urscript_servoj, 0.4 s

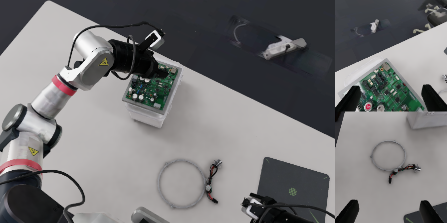R joints -15 -53 -12 -117 89 -89 26, 281 -226 211, 5 64 -77, 100 -4 3, 88. L joints -54 49 -4 -82 -111 -68 -79, 547 234 269, 54 -45 -71, -50 -85 16, 88. Camera 151 -31 1102, 30 17 -94, 49 -87 0
servoj([-0.2682, -0.9271, -0.2159, -2.0403, 1.5585, -1.5579, 0.4589]) # right
rq_move(0) # right
servoj([-0.9417, 0.8556, -0.0778, -1.4399, -1.9329, -1.1818, -1.3739]) # left
rq_move(0) # left

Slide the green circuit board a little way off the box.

servoj([-1.1168, 0.6896, -0.1481, -1.1373, -2.3482, -1.1233, -1.6883]) # left
